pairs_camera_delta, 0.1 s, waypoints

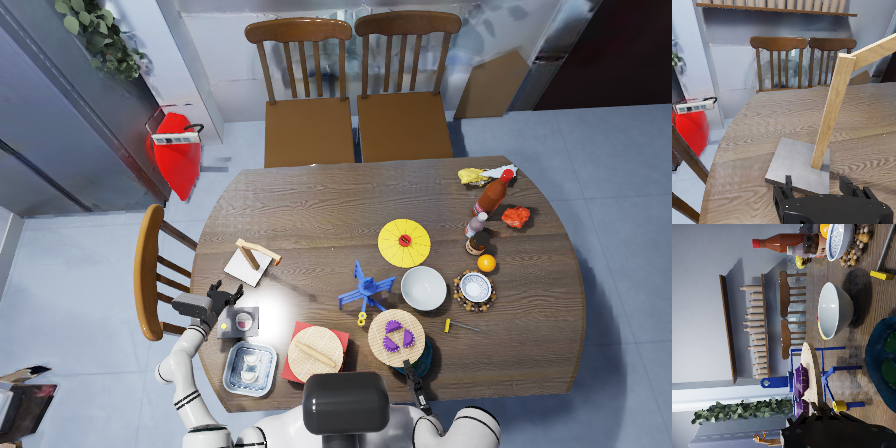R 194 386 1087, -31 -84 44, 0 47 89, 7. L -328 193 1215, 19 -47 86, 98 17 -12, 64. Camera 1302, -2 -41 -91

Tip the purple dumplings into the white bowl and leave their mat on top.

R: position x=+29 y=-26 z=+24 rotation rx=-1.4 ry=+0.1 rz=+0.3 grip=-7
